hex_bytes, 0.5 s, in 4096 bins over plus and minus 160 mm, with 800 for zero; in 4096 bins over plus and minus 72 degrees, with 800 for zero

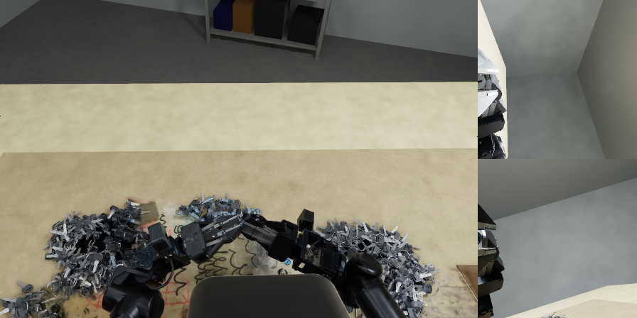R 25 750 458, -91 -25 32, -33 92 -20, 20. L -2 738 446, 90 -30 31, 35 8 -93, 17. Camera 967, 1 75 66, 100 -1 0

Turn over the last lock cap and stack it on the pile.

8A28167287DE7F37DAB778487E473E8327B17F3E51
